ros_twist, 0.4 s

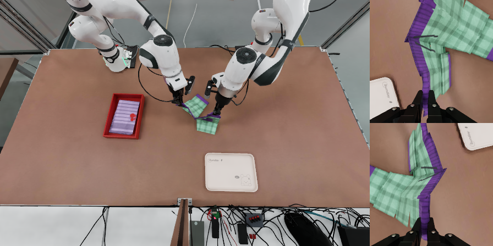R 453 -13 219, 24 14 -96, 94 -30 19, 12. L 508 177 221, 15 -13 -98, -94 28 -18, 11. Camera 825 23 939, -33 -1 -94, 0 100 -2

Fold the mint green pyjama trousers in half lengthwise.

right_twist: {linear: {x: 0.082, y: -0.090, z: 0.179}, angular: {x: -0.08, y: -0.14, z: 0.34}}
right_gripper: {position: 0.000}
left_twist: {linear: {x: 0.013, y: -0.079, z: 0.179}, angular: {x: -0.07, y: -0.13, z: 0.33}}
left_gripper: {position: 0.000}
